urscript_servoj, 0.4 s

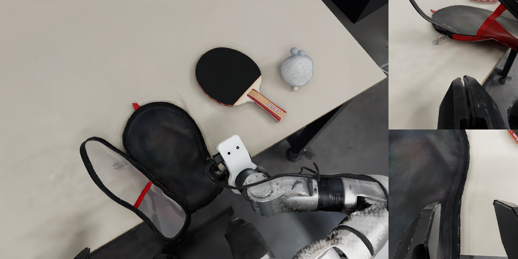R joints -10 -68 39 -40 85 13 -54, 272 -159 65, 79 3 -61, 1 -100 -3, 40. L joints 23 73 -3 -14 -53 -6 -42, 236 165 100, 55 -76 -34, -81 -59 1, 0. Camera 110 3 844, 29 -18 -94, -54 -84 0
servoj([-0.1691, -1.1837, 0.6886, -0.6979, 1.4858, 0.2332, -0.9412]) # right
rq_move(129) # right
servoj([0.3982, 1.2703, -0.0492, -0.2400, -0.9290, -0.1104, -0.7303]) # left
rq_move(255) # left

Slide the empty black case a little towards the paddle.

servoj([-0.1834, -1.1183, 0.7291, -0.7434, 1.4511, 0.2489, -1.0518]) # right
rq_move(130) # right
